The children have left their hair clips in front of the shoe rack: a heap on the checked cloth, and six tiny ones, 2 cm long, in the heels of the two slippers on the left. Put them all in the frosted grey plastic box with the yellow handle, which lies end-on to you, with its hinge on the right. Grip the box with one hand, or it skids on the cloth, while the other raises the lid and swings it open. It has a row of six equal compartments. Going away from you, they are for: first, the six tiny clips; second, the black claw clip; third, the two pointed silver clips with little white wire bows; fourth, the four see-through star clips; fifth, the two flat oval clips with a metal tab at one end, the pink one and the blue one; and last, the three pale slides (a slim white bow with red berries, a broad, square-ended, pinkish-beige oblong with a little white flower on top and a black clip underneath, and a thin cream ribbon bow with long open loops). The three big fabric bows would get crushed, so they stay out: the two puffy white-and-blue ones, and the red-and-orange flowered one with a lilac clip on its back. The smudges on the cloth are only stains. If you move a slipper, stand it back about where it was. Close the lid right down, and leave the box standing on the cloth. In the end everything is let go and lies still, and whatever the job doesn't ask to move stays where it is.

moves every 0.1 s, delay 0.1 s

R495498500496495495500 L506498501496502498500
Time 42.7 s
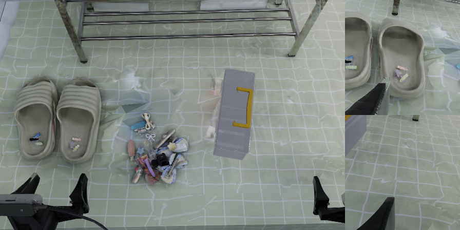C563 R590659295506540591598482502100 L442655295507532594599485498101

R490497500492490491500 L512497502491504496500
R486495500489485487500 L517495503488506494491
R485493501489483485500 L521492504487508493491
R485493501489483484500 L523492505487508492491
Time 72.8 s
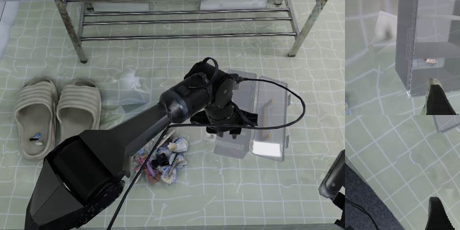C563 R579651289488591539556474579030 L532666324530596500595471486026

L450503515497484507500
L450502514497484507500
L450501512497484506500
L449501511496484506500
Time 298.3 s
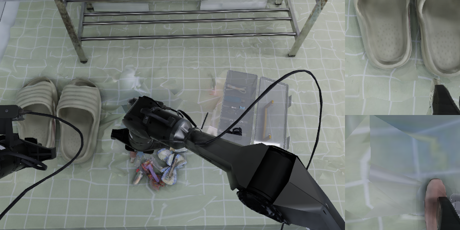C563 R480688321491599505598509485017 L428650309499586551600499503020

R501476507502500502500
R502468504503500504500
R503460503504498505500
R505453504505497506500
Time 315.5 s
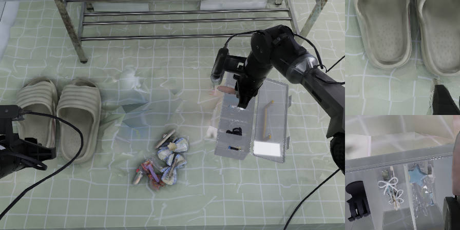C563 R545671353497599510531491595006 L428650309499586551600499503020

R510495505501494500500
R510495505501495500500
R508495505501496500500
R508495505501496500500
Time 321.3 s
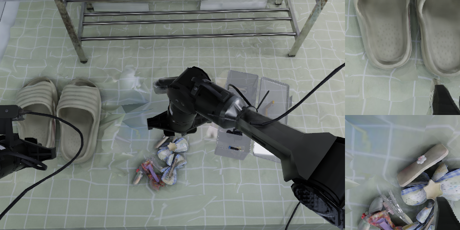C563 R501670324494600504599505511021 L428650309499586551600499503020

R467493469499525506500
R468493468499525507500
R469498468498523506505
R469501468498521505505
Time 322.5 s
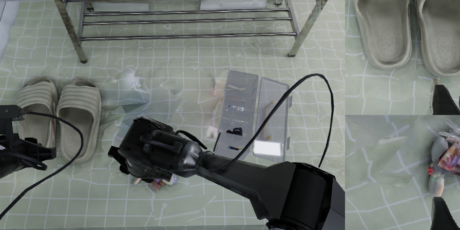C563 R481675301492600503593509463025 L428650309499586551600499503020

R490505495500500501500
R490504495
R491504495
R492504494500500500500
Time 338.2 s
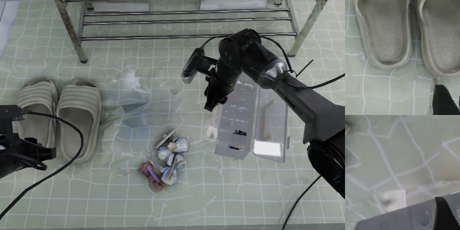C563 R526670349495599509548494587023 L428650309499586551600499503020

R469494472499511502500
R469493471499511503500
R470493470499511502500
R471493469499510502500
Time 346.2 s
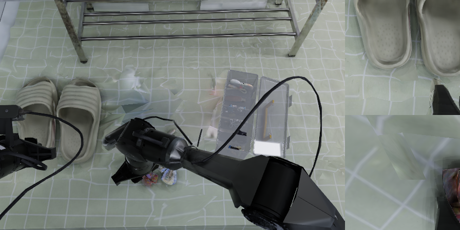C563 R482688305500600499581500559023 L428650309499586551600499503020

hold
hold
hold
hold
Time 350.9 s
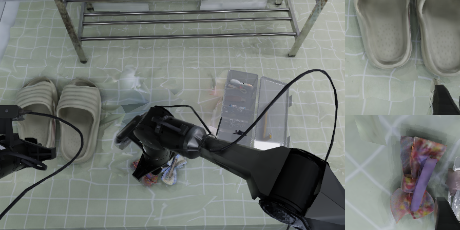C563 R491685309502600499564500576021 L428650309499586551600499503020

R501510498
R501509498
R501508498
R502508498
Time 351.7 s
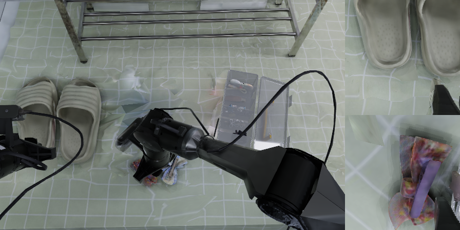C563 R492688309504600498564499576021 L428650309499586551600499503020

hold
R500500500500500500495
R500500500500500500495
R500500500500500500492
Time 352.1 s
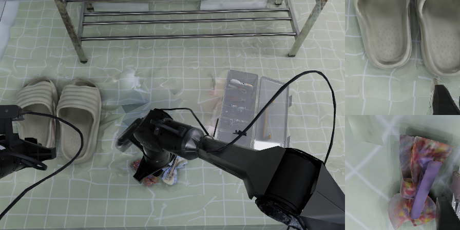C563 R492688309504600498564499576018 L428650309499586551600499503020

R500500500500500500493
R500500500500500500494
R500500500500500500495
R500500500500500500495
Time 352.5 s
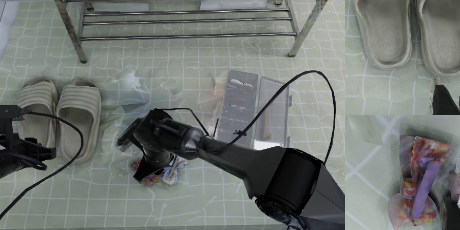C563 R492688309504600498564499576011 L428650309499586551600499503020

R500500500500500500495
R496495504500500501506
R492491507
R492481506501500503500
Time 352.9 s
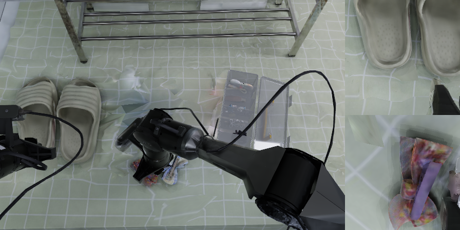C563 R491688310503600498564500576010 L428650309499586551600499503020

R496472504502500504500
R503465505504499506500
R506456507505498507500
R515459512505496506500
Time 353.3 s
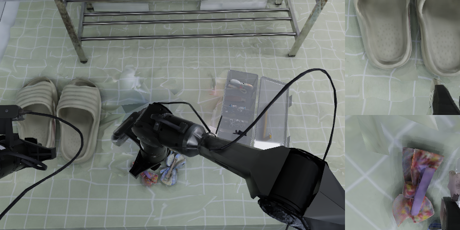C563 R490682311499600501564500577010 L428650309499586551600499503020

R522464517505495504500
R529472520504493502500
R532476522504492501500
R534481523504491500500
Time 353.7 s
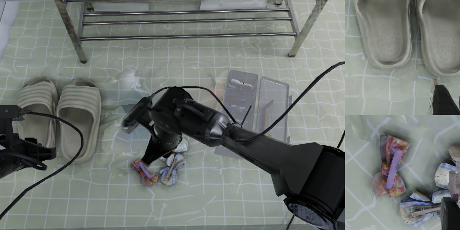C563 R496672316495600505560500580010 L428650309499586551600499503020

R534484523504491499500
R534488524503490499500
R534490525503490498500
R534493525502490498500
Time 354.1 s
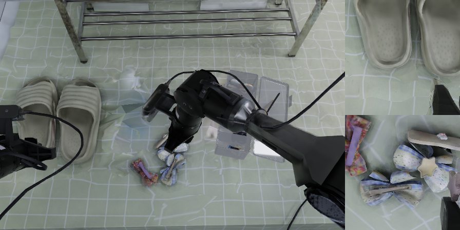C563 R507668324495600506552497585010 L428650309499586551600499503020

R535495524502490498500
R536496522501490498500
R536496521501489498500
R536496520501489498500
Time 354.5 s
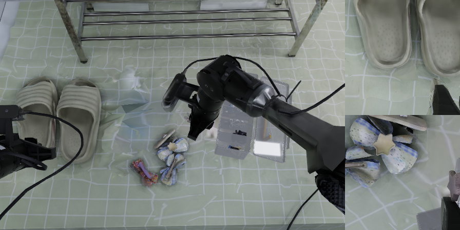C563 R519669332497600507543495590010 L428650309499586551600499503020

R536496519501490498500
R536496518501491498500
R536496518500491499500
R533496517500492499500
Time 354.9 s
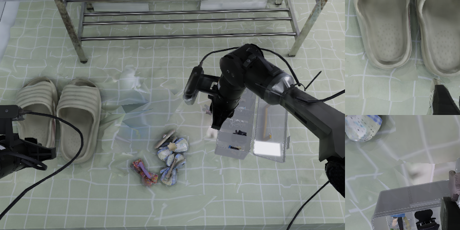C563 R530669339499600507534494594010 L428650309499586551600499503020

R529496515500493500500
R524497512500494500500
R514496507500496501500
R511497505500497501500
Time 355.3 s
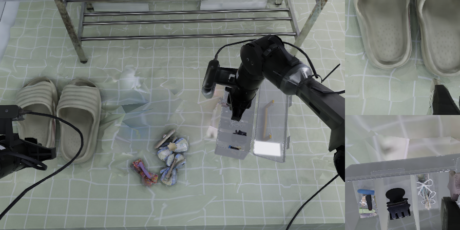C563 R540669344499600507527493596010 L428650309499586551600499503020

R509497505500497501500
R510497505
R510497504
R509498504500498500500
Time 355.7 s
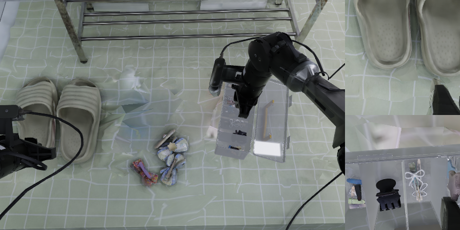C563 R543669346498600507525493597010 L428650309499586551600499503020

R508498504
R507498504499498500500
R507498504
R504498503
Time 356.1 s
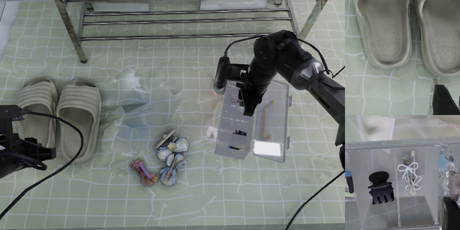C563 R546670347498600508523493597010 L428650309499586551600499503020

R502498501
R500498499
R500497499
R500497499
R500497499
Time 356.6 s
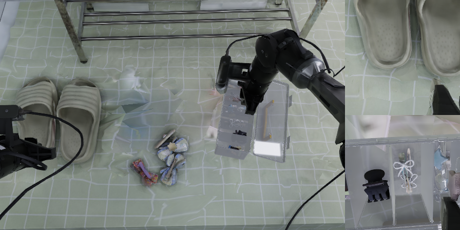C563 R547670348498600508523493597010 L428650309499586551600499503020

R500498500
hold
hold
hold
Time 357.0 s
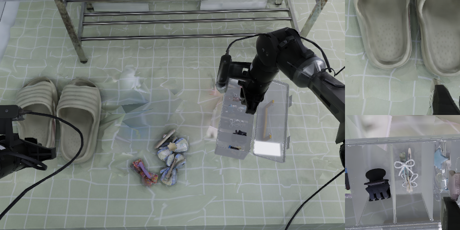C563 R547669348498600507523494597010 L428650309499586551600499503020

hold
R503507501498499500500
R505515501497499499500
R505521501495499498500
R503523501494500497500
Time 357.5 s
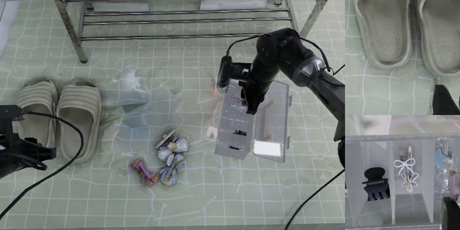C563 R547672348498600505522496597010 L428650309499586551600499503020

R501517501496500498500
R501510500
R501504500
hold
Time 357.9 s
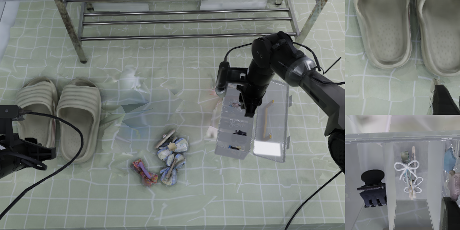C563 R548677348500600500522500598010 L428650309499586551600499503020

R500501501501500500514
R500501501501500500506
hold
hold
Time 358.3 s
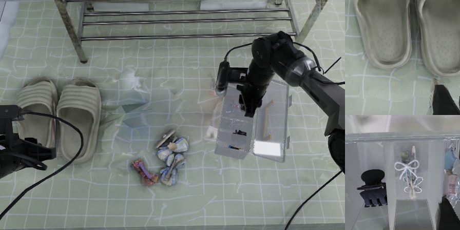C563 R548677348500600500522500598018 L428650309499586551600499503020

hold
hold
hold
R500486500503499501500
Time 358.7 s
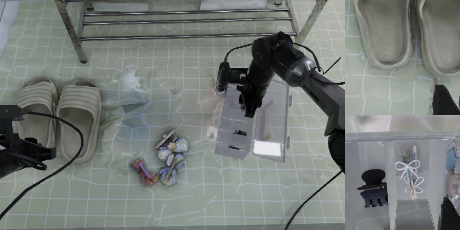C563 R548677348500600500522500598016 L428650309499586551600499503020

R499473500505499502500
R489471499506491502500
R479476497506484502500
R471485496505478501500
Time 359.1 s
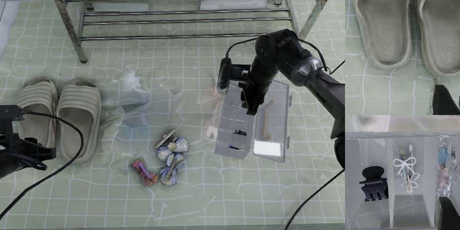C563 R547673348499600504518496598016 L428650309499586551600499503020

R465489494505475500500
R463490494505475500500
R464491493505475500500
R464493492505475500504
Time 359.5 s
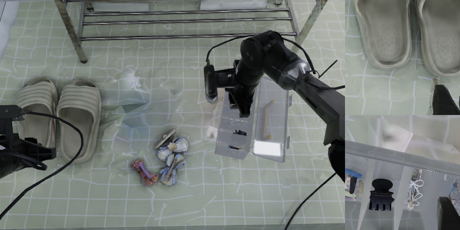C563 R537670346496600508493492599016 L428650309499586551600499503020

R465495491504474500500
R465495491505474500500
R464496492505474500500
R463496490505475500500
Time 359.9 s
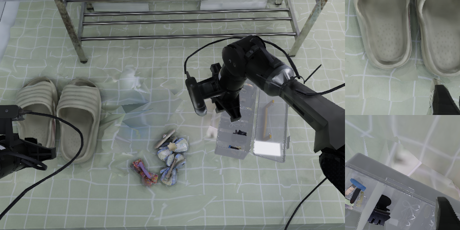C563 R527669343493599510466488593019 L428650309499586551600499503020

R463496489505475500500
R461499488505476500500
R460502487504476500500
R462507488503481500505
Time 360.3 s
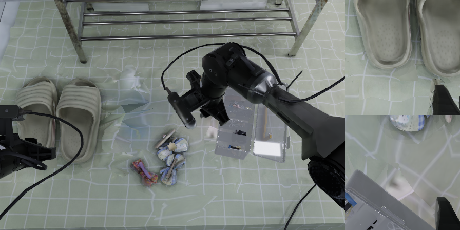C563 R516669339490599512443485581019 L428650309499586551600499503020

R467509489502486499505
R472510491501490499500
R481506495501493500500
R486505497501496500500
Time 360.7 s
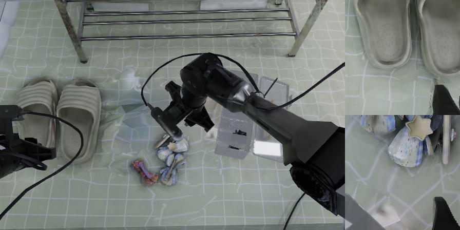C563 R506672336489599511431485571023 L428650309499586551600499503020

R488505497
R487505497500498500500
R487505497
R489505497
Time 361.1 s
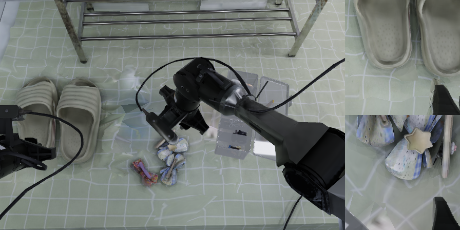C563 R503675335489599510429485569024 L428650309499586551600499503020

R490504496
R490504497500499499500
R490503497
R492501498
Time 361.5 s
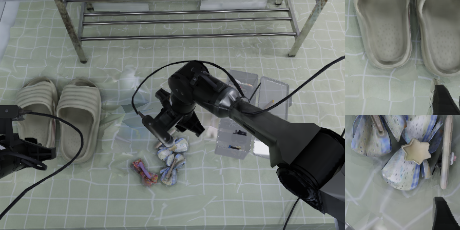C563 R501677334489599510428486568024 L428650309499586551600499503020

R495500498
R496499499
R497498499
R497498498
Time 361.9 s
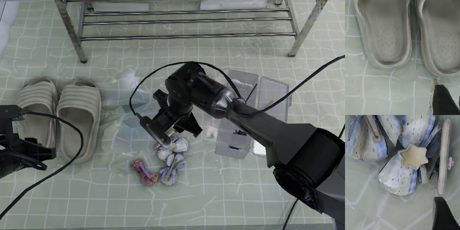C563 R500677334490599510428486568024 L428650309499586551600499503020

R497498498
R498499498
R499499499
hold
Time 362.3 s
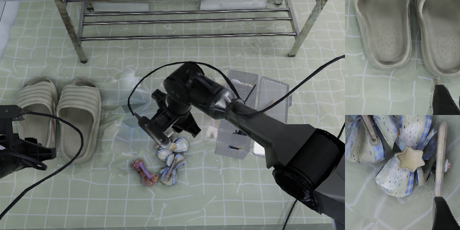C563 R499677334489599510428485568024 L428650309499586551600499503020

hold
hold
hold
R500504499
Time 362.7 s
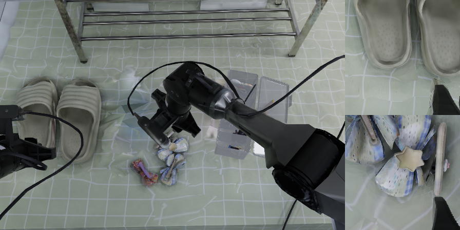C563 R499677334489599510428485568024 L428650309499586551600499503020

R500507499499500499500
R500509499498500499500
R500510499498500498500
R500510499
R500509499499500499500
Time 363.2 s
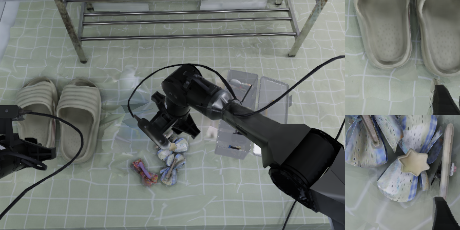C563 R500680334491599509428488568024 L428650309499586551600499503020

R500507499
R500507500499500499500
R500508500498500498500
R500509500
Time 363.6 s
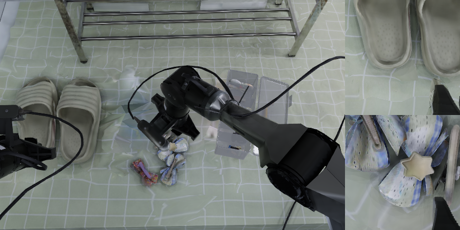C563 R500682333492599507428489568024 L428650309499586551600499503020

R500508500
R500506500
R500506500
R500505501
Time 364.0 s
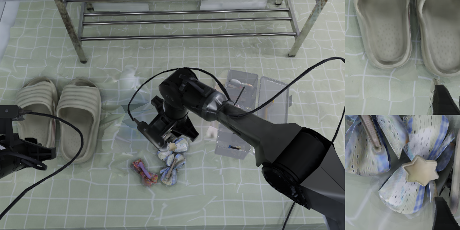C563 R500684333494600506428492568024 L428650309499586551600499503020

R500506500
R500505500
R500504500
R499503501
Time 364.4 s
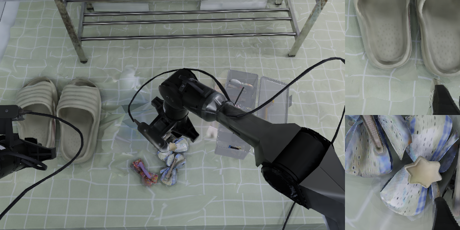C563 R500685333495600505428492569024 L428650309499586551600499503020

R500503501
R500503501
R500502501
hold
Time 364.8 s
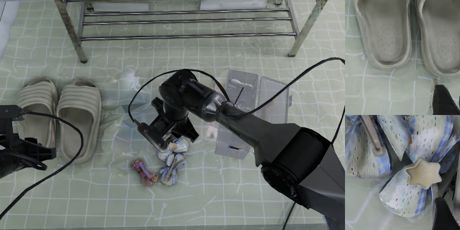C563 R500685333494600506428492569024 L428650309499586551600499503020

R500500500500500500495
R500500500500500500495
R500500500500500500492
R500500500500500500492
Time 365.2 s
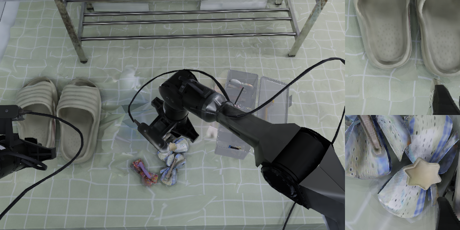C563 R500685333494600506428492569019 L428650309499586551600499503020

R500500500500500500492
R500500500500500500494
R500500500500500500495
R500500500500500500495
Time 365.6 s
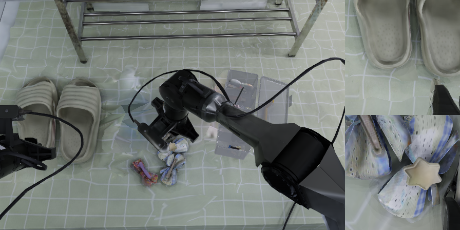C563 R500685333494600506428492569007 L428650309499586551600499503020

R500500500500500500495
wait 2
R497494503501500501500
R494487506501500502506
R494477506503500503500
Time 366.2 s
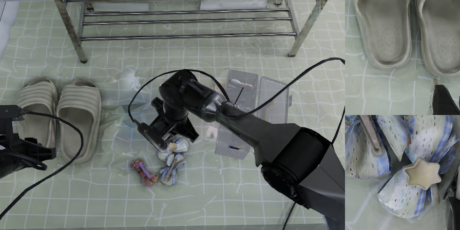C563 R499685334494600506428491568002 L428650309499586551600499503020

R496468504504501505500
R505462504505503505500
R510456506505506506500
R520460511504511506500
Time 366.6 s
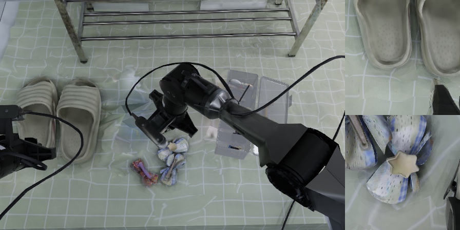C563 R498677335489599511429485569002 L428650309499586551600499503020

R528466516503514505500
R535474520501518504500
R537478522500520503500
R537482522500521503500
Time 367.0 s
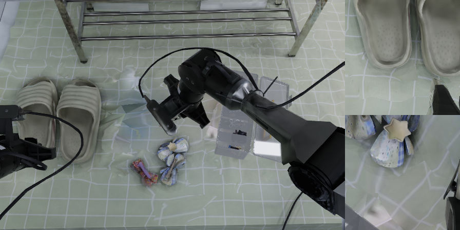C563 R506668340487598515440480578002 L428650309499586551600499503020

R538485521499522503500
R539490520499522503500
R539493521498523502500
R539495521498523502500
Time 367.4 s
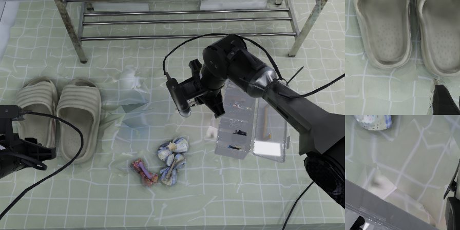C563 R518666347489598517460480590002 L428650309499586551600499503020

R539495521499523503500
R540496519499523503500
R540496519499523502500
R539495519499522503500
